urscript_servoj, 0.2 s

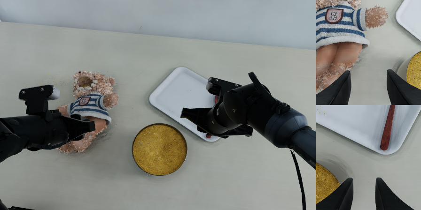R joints 34 91 -59 3 48 37, 286 -112 132, 21 11 -97, -10 -99 -13, 23. L joints -29 53 -32 10 35 -43, 229 200 178, 59 -19 -78, 8 -95 30, 41. Camera 4 -25 677, 52 8 -85, 15 -99 0
servoj([0.5985, 1.5815, -1.0381, 0.0479, 0.8297, 0.6523]) # right
rq_move(197) # right
servoj([-0.5083, 0.9323, -0.5627, 0.1666, 0.6164, -0.7567]) # left
rq_move(149) # left

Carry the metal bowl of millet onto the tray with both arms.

servoj([0.6662, 1.4917, -0.9563, 0.0818, 0.7939, 0.6599]) # right
rq_move(195) # right
servoj([-0.6385, 1.0715, -0.6492, 0.1449, 0.6613, -0.8135]) # left
rq_move(174) # left
